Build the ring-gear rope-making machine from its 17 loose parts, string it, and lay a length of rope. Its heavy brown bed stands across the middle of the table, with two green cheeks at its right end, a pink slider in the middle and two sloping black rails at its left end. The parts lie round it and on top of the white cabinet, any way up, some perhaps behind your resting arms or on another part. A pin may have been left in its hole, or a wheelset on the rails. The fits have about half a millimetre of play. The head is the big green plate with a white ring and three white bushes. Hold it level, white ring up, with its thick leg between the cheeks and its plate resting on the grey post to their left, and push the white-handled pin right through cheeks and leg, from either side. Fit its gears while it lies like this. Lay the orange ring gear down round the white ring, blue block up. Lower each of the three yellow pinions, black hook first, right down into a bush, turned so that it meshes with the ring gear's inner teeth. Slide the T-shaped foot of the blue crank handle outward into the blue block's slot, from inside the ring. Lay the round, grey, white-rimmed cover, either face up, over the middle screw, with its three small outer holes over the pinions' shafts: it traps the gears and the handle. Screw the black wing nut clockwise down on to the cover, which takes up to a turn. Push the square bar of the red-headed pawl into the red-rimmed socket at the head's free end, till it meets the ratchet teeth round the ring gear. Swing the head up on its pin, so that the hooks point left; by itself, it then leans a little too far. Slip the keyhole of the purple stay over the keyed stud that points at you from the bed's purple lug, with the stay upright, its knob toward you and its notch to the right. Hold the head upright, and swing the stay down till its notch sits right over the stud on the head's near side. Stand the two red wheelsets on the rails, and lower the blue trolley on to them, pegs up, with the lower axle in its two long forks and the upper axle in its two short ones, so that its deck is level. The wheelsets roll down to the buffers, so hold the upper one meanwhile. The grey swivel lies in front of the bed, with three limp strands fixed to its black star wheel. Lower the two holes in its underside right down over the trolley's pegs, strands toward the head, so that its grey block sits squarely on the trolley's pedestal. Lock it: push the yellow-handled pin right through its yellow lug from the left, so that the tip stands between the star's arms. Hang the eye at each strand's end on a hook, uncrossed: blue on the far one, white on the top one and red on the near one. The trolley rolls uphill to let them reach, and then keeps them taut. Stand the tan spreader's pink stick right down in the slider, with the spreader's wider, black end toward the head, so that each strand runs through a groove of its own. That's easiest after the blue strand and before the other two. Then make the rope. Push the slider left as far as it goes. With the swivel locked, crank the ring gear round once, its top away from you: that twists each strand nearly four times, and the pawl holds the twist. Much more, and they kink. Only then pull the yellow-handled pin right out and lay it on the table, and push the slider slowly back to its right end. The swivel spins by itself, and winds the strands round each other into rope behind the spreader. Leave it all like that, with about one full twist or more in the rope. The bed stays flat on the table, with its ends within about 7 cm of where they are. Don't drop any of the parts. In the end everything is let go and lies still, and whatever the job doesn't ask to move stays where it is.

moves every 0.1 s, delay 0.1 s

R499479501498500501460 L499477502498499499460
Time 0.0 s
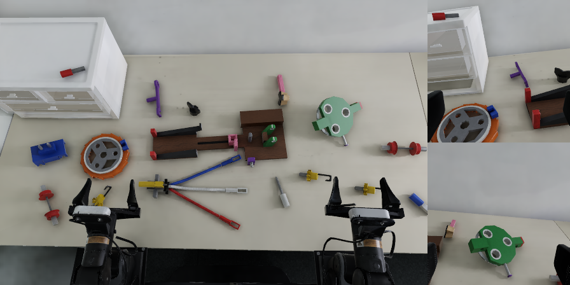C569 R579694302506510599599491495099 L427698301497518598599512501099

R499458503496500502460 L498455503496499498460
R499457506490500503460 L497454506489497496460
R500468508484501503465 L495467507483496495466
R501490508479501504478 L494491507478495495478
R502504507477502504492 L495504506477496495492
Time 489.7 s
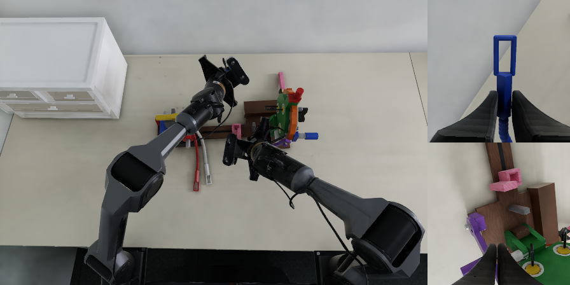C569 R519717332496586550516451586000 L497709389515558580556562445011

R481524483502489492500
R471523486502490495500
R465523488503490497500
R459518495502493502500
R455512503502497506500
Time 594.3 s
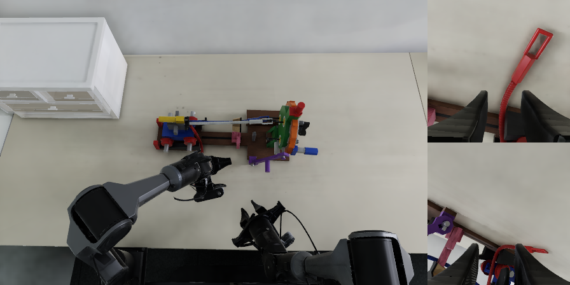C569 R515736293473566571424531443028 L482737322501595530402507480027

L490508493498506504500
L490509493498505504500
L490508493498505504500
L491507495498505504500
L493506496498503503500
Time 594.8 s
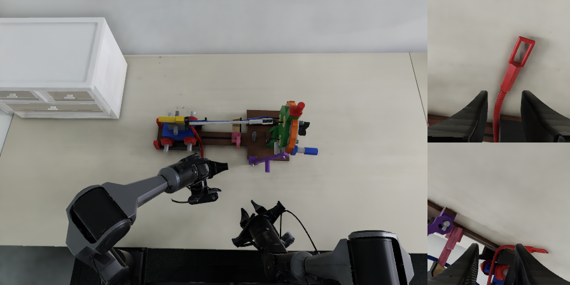C569 R515736293473566571424531443028 L480739320499596528401503487027

L495504497
L496504497
L496504497
L496504497
L496504498
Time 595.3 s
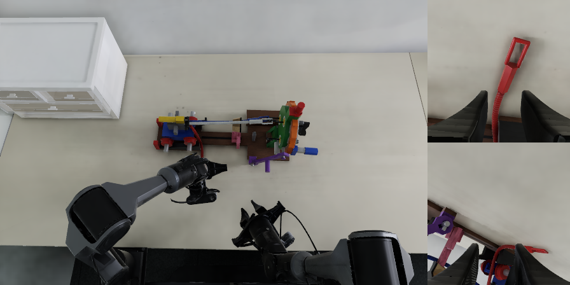C569 R515736293473566571424531443028 L479739320499596528401502489027

L497503498
L498502499
hold
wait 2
L500509502500501500500
L499516504
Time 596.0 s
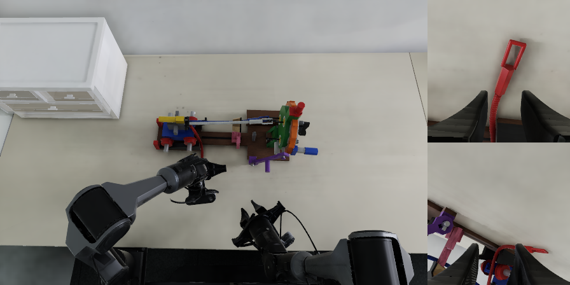C569 R515736293473566571424531443028 L478740319498596527401501489027

L499519505500502501500
L500514505
L501511505
L501509505
L501509505
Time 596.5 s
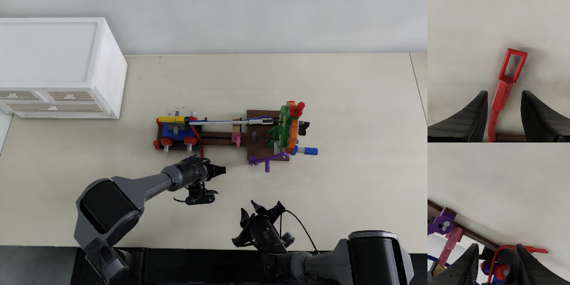C569 R515736293473566571424531443028 L478746320498597526400500491027

L500508505
L500508504
L500508504
L500507503
L501504503
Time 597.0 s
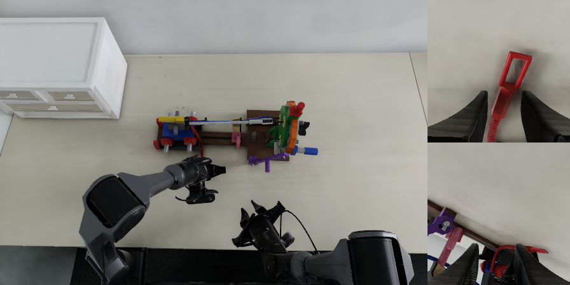C569 R515736293473566571424531443028 L478749321498597526400500491027

L501502502
hold
hold
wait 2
L501500501500500500473
L500500501500500500473
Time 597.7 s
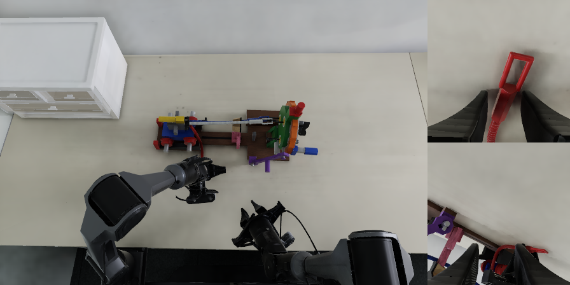C569 R515736293473566571424531443028 L478750322498596527400500491020

L499500500500500500488
L500500500500500500490
L499500500500500500490
L499500500500500500490
hold
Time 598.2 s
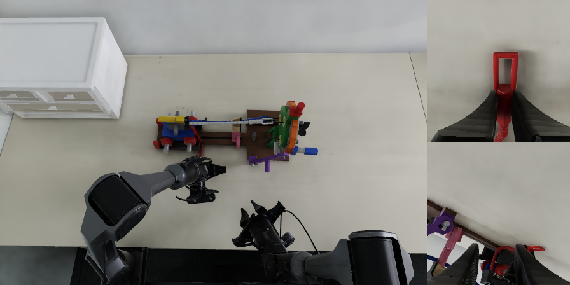C569 R515736293473566571424531443028 L478750322498596527400501491011

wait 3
L503486498501498499490
L508473497501496498490
L515463497503490494490
L522459497505485491490
L526462497506481488490
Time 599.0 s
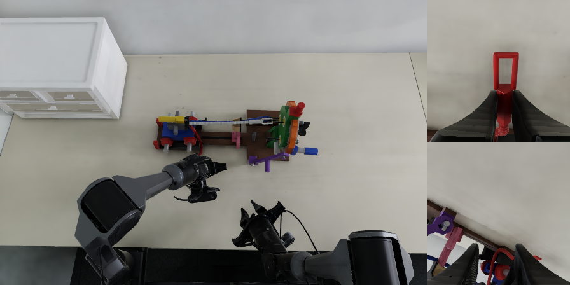C569 R515736293473566571424531443029 L480744322499596529401503485011

L526465497506479488490
L525466499507479488490
L524466500507479488490
L524468502507479488490
L525470503507479487490
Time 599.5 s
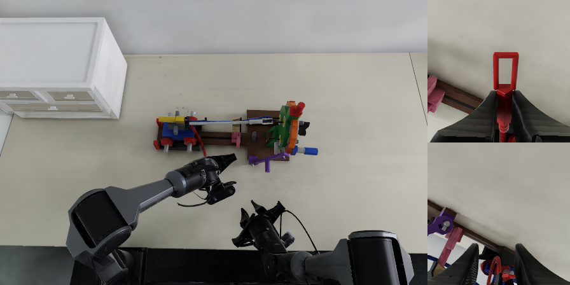C569 R515736293473566571424531443029 L488732321503593537411519459011

L525474505508479487490
L525477507508479487490
L525481510508479488490
L524487512507479488490
L524490513507479488490
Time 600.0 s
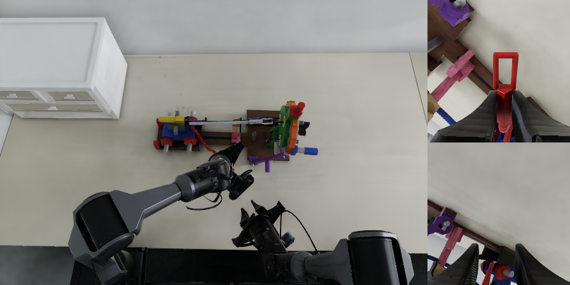C569 R515736293473566571424531443029 L497725325505588547431537438011

L524491513507479488490
L525490513507480488490
L525490513507480488490
L525490514507479488490
L526491516508479488490
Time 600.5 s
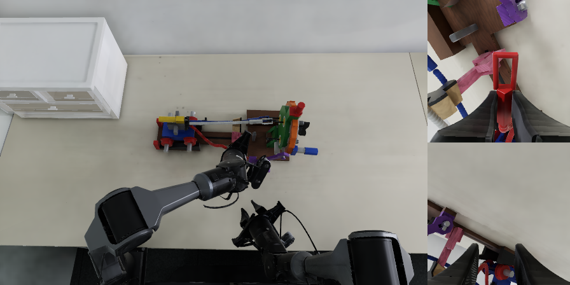C569 R515736293473566571424531443029 L506724330502583556457551425011

L524493516507481489490
L522494515506484490490
L518495513505488492490
L515494510504491493490
L514494507503494495490
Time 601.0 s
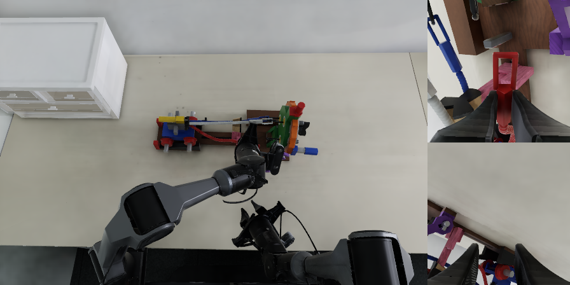C569 R515736293473566571424531443029 L513724337497579562482560422011

L513494505503495496490
L513494504503496497490
L513495503502497497490
L513495502502498497490
L512494502502498497490
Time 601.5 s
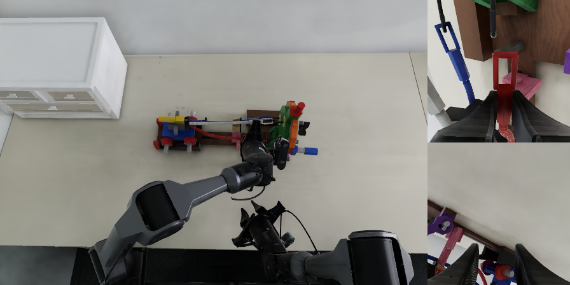C569 R515736293473566571424531443029 L516725340496577563488563423011

L509494500502498497490
L507493499
L506493498
L506492498
L506492498
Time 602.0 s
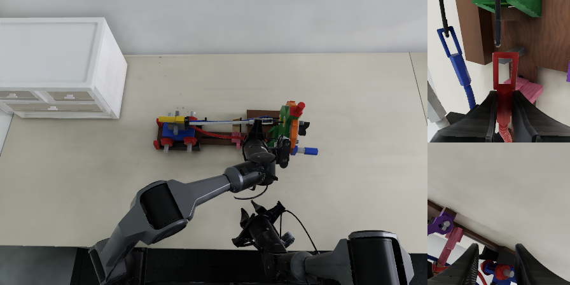C569 R515736293473566571424531443029 L517726341495577564490563423011

L506492498
L505493498
L503495499
L501496500
L501497500
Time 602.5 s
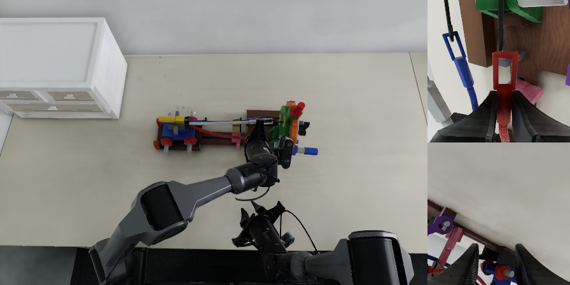C569 R515736293473566571424531443029 L519725340496576564491564424011

L500498500
hold
hold
hold
hold
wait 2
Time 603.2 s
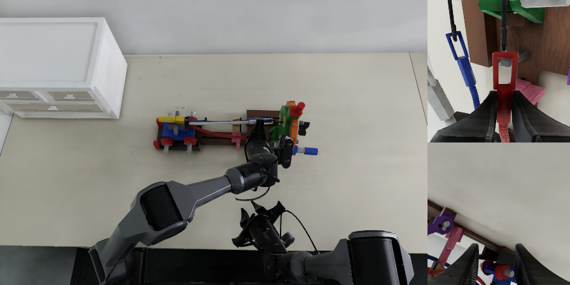C569 R515736293473566571424531443029 L519724340496576565491564424011

hold
L505501501498501500490
L508502501497502500490
L509502501496502500490
L507506501496501500490
L508509501496501500490
L508508501497501499490
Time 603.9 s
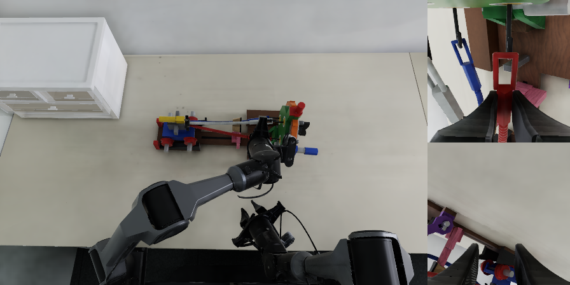C569 R515736293473566571424531443029 L521723341497577563490563423011

L510508501
L512508501
L511507500
L510505498
L508504497
